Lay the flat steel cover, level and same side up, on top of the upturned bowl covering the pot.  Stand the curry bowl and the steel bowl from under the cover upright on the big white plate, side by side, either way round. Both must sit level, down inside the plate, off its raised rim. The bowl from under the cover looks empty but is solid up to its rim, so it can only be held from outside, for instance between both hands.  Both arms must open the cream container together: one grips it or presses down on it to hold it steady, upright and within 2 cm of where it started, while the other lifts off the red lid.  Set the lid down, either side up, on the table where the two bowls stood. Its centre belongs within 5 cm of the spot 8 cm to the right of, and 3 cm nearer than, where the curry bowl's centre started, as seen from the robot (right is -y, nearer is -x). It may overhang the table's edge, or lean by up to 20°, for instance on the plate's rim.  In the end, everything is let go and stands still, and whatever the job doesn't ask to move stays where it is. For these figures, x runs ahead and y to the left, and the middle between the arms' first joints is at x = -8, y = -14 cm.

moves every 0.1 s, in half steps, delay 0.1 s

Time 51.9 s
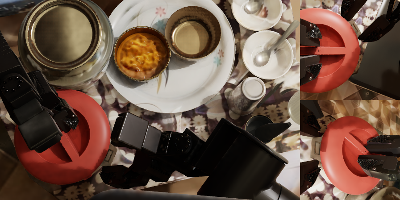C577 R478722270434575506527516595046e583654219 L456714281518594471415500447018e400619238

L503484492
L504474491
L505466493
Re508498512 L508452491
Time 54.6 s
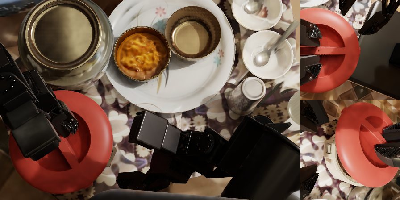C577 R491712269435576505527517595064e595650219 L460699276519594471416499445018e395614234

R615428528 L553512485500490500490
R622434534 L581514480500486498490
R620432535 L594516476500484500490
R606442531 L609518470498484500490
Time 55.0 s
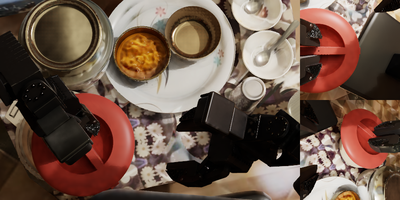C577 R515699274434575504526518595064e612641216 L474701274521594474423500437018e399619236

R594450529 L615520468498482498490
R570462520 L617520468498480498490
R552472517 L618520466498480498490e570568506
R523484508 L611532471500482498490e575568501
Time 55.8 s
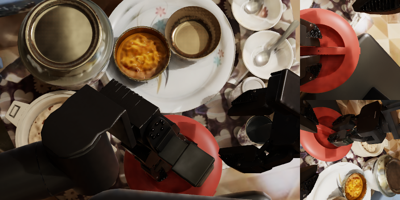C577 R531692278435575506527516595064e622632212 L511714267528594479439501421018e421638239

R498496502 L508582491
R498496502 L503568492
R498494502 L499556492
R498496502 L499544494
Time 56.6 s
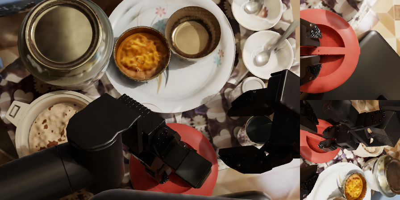C577 R531692278435575506527516595064e622632212 L512734266527594479439500421023e427642237

R498496502 L497504493498500500507
R498496502 L497504495
R500496502 L497504495
L494506497
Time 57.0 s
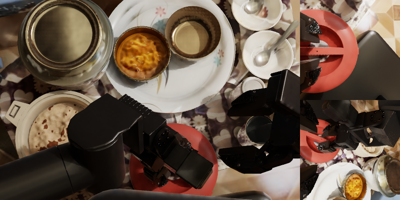C577 R531691278434575506527516595064e622632212 L513734266528594479439500421033e427643237

L497506495
L497486495
L497466495
L492446501
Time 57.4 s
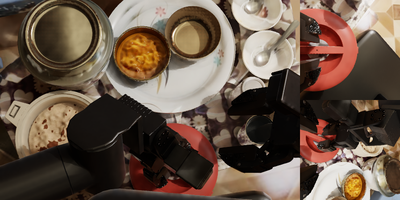C577 R531691278434575506527516595064e622632212 L513730265528594478439499421033e426642237

L483434507
L474432510
L468436509e465486490
L470448507e472488489
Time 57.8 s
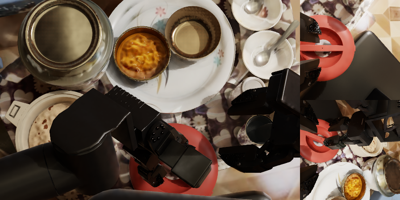C577 R531691278434575506527516595064e622632212 L509717266527594478439499421033e421639237

L477460506
L487480502
L493494503
L496502497
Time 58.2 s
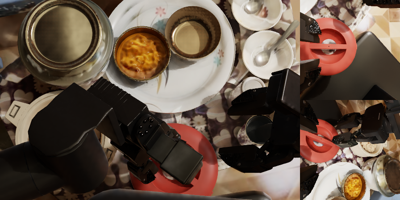C577 R531691278434575506527516595064e622632212 L506711267528594479439500421033e418638237

L496504497
L496504497
L496504499
L496504499
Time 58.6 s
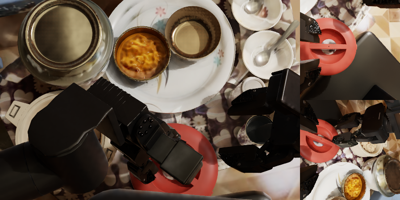C577 R531691278434575506527516595064e622632212 L506711267528594479439500421033e418638237

L496504497
L496504497
L496504499
L496504499
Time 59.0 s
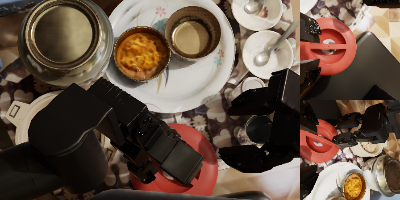C577 R531691278434575506527516595064e622632212 L506711267528594479439500421033e418638237

L496504497
L496504497
L496504499
L496504499
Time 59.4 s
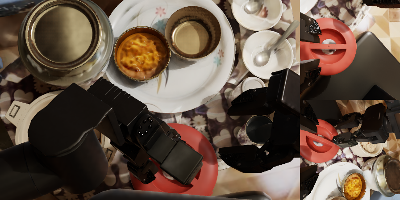C577 R531691278434575506527516595064e622632212 L506711267528594479439500421033e418638237

L496504497
L496504497
L496504499
L496504497
L496504497
L496504499
L498504498
L498504498
done
